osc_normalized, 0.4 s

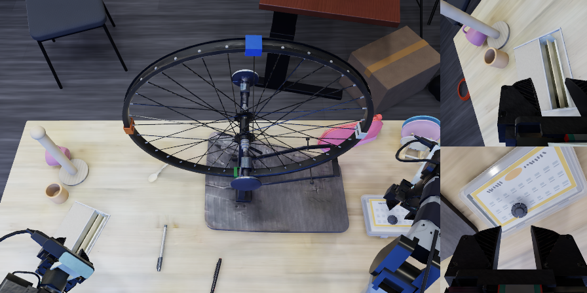R 352 -485 107, 3 -1 -100, -56 -83 -1, 45. L 229 427 145, 83 2 -56, -40 -69 -61, 54. Camera 7 1 1117, 48 3 -88, 2 -100 -3

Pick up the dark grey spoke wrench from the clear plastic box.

[0.005, -0.007, -0.009, -0.006, -0.006, 0.002, 0.04, 0.000, 0.000, 0.000, 0.000, 0.000, 0.000, -0.13]
